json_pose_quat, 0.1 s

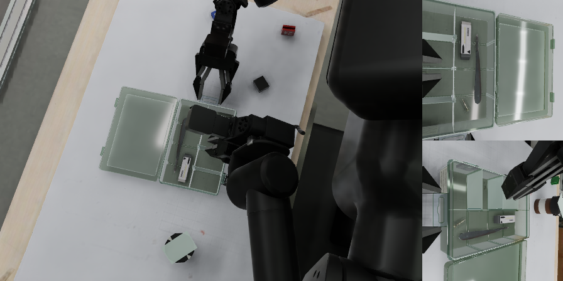R 280 -127 27, -5 76 -65, 100 7 0, 42. L 237 -7 68, 44 3 -90, 7 -100 0, 13. Camera 176 216 1103, 7 -22 -97, -96 -29 0
{"right": {"position": [0.280, -0.127, 0.027], "rotation": [0.307, -0.618, -0.664, -0.287], "gripper": 0.042}, "left": {"position": [0.237, -0.007, 0.068], "rotation": [0.009, -0.973, -0.035, -0.226], "gripper": 0.013}}

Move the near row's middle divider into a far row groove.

{"right": {"position": [0.280, -0.127, 0.026], "gripper": 0.028}, "left": {"position": [0.235, -0.008, 0.064], "rotation": [0.008, -0.973, -0.035, -0.226], "gripper": 0.014}}
